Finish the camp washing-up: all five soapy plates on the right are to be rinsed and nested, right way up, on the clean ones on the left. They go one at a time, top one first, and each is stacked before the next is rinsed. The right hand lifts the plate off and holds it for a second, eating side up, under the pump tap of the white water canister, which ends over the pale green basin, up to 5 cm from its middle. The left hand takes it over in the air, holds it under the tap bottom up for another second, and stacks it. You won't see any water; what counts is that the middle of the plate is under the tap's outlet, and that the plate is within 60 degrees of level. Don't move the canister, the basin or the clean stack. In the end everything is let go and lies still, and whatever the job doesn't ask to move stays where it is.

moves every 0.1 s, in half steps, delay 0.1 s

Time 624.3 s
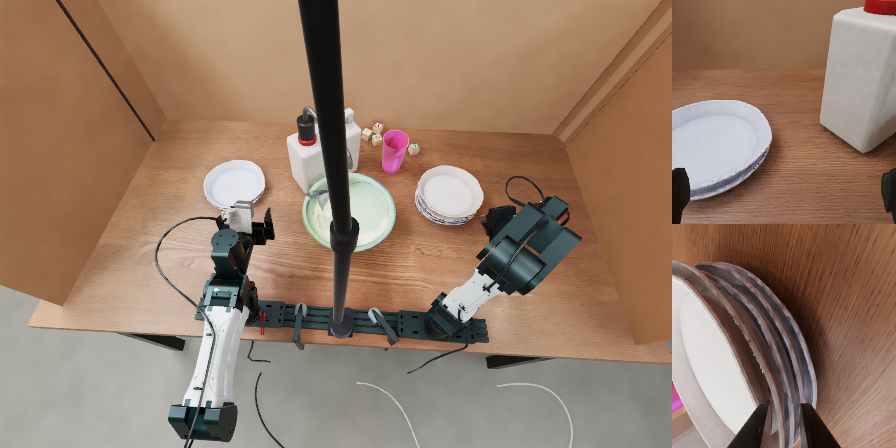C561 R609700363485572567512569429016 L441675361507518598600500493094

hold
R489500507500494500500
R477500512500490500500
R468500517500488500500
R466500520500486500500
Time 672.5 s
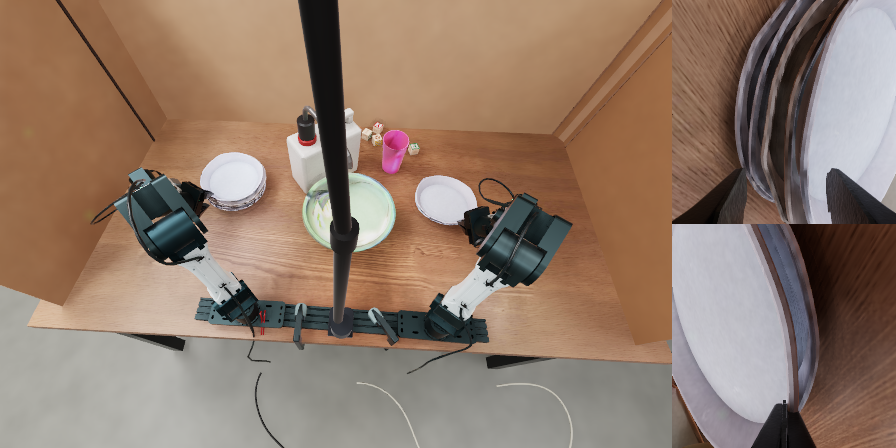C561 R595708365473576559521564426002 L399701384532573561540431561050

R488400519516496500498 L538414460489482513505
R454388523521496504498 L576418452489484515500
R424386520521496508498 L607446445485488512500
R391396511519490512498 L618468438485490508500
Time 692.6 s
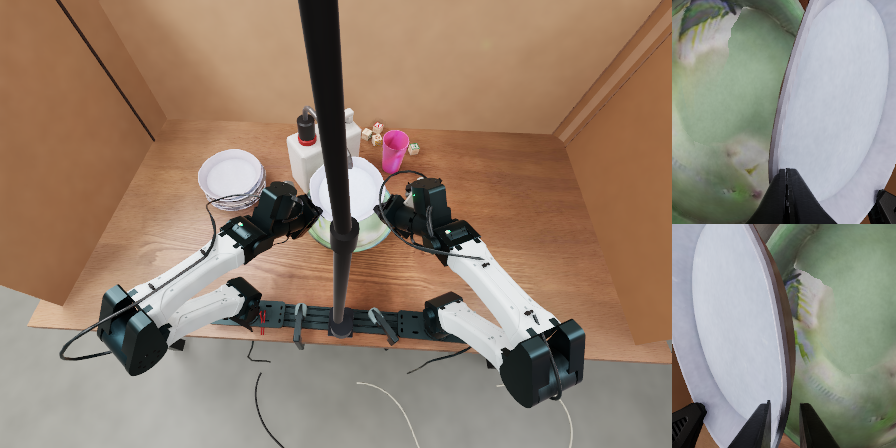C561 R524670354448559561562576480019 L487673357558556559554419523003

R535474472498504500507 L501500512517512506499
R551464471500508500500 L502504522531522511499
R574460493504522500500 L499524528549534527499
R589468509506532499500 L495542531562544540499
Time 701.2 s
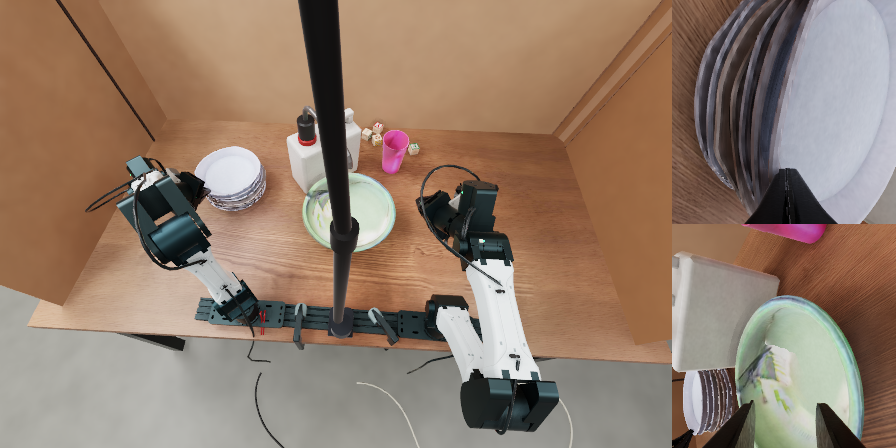C561 R551662353471558576553576463030 L400694388532572561543431558004

L500500500500500500509
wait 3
L494500497
L487500493500496500500
L477498490500494500508
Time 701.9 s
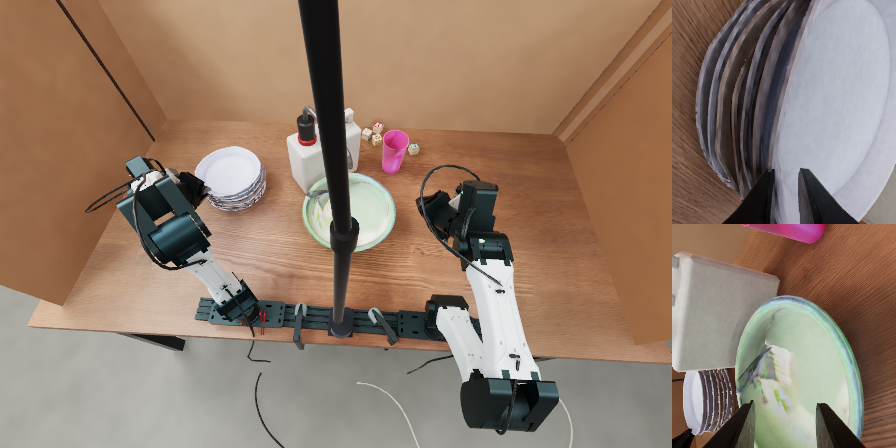C561 R551662353471558576553576463030 L400694388532572562542431559014

L473496487500492502508
L464486482500488502512
L458476478500486502509
L460452480500488502505
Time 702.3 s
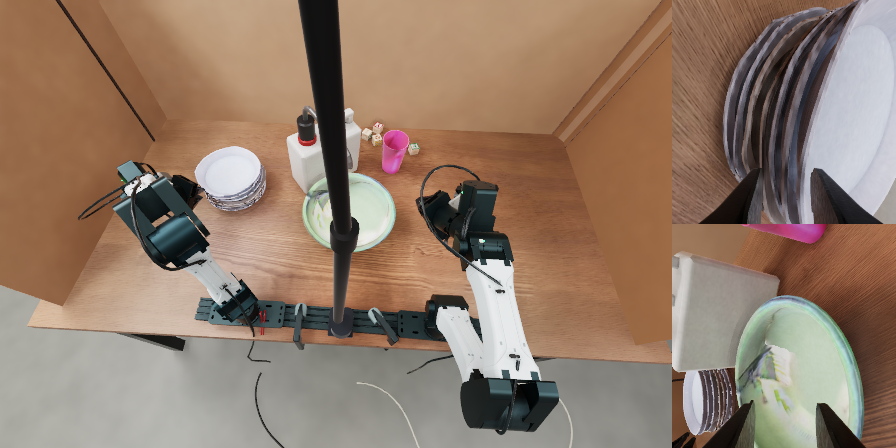C561 R551662353471558576553576463030 L394694385529572563538431562028

L462426486502488504500
L464400500507492509500
L466388505511494513500
L475410509511498513500
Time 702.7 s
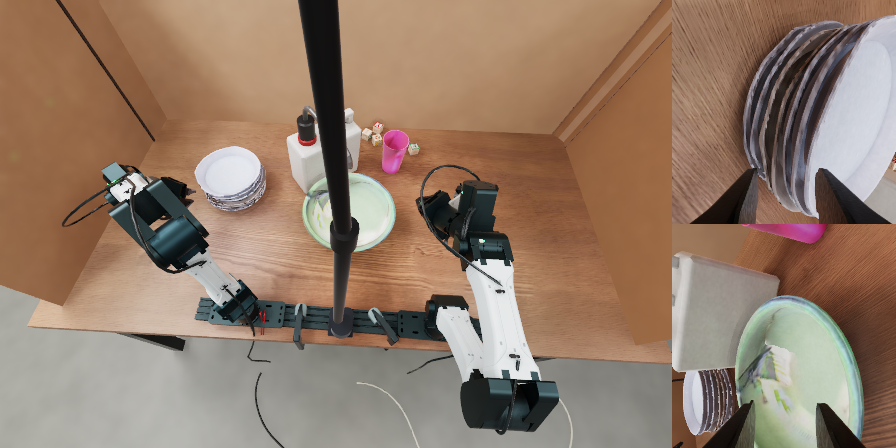C561 R551662353471558576553576463030 L390689380528574562531432567030

L483438508509500513500
L491458507507500509500
L493462507507500509500
L493462507507500509500
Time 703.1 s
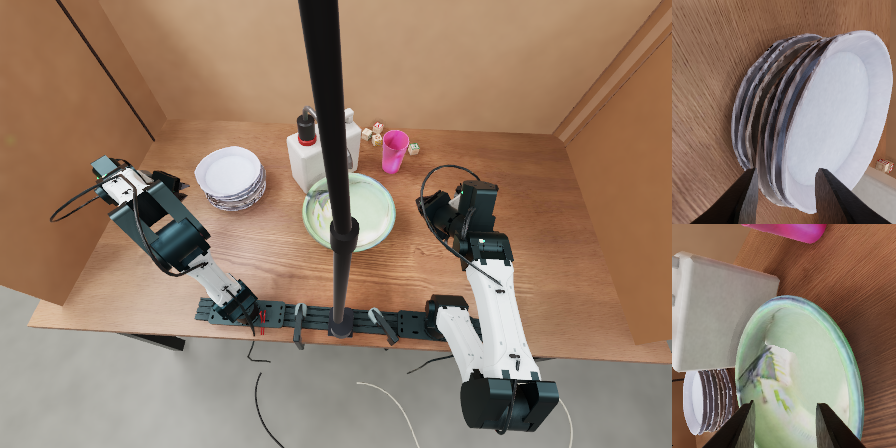C561 R551662353471558576553576463030 L389684381526573563531432566030

L493462507507500509500
L494466505505500508500
L496478502505500506500
L498492502
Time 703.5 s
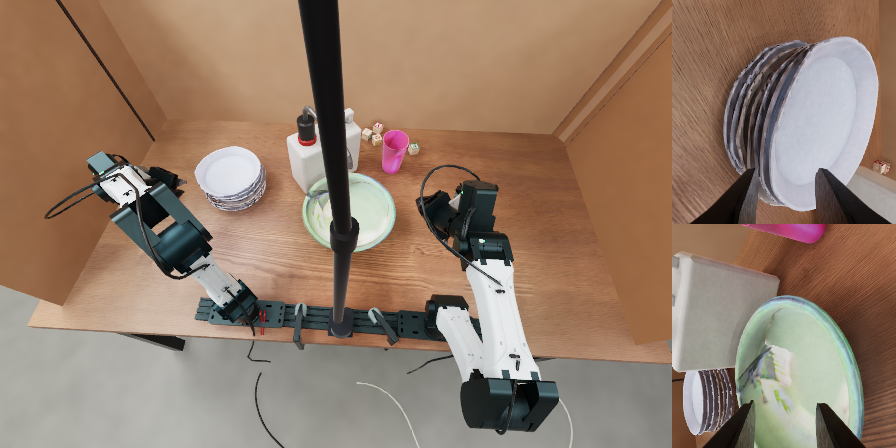C561 R551662353471558576553576463030 L388679381524572565533431564030

hold
hold
hold
hold
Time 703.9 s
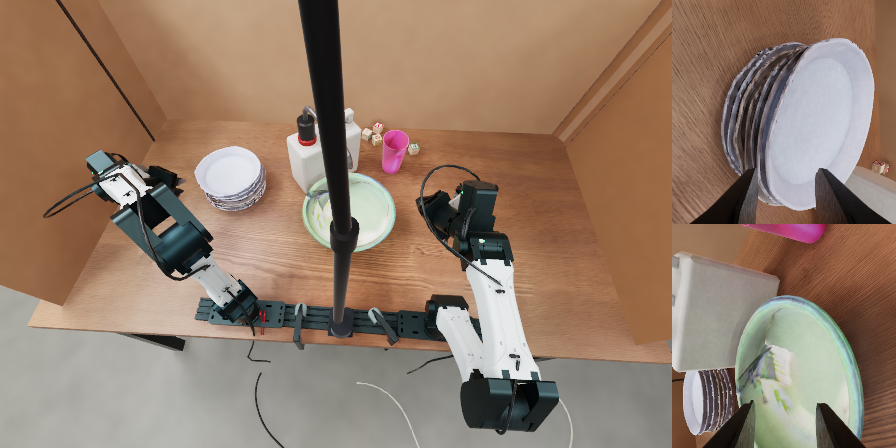C561 R551662353471558576553576463030 L388679381523572566534431564030

hold
hold
hold
hold
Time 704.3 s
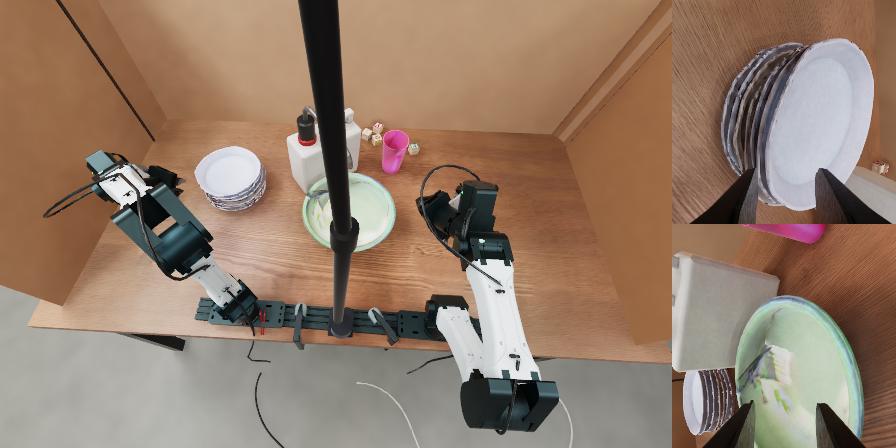C561 R551662353471558576553576463030 L388679381523572566534431564030

hold
hold
hold
hold
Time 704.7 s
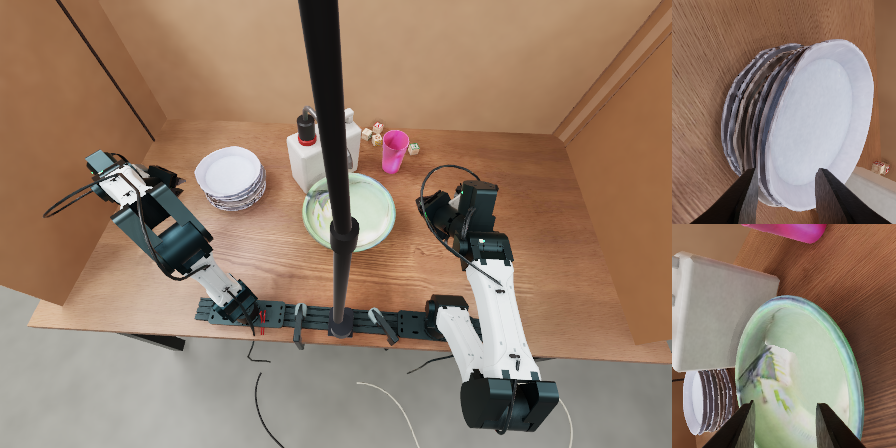C561 R551662353471558576553576463030 L388679382523572566534431564030

done
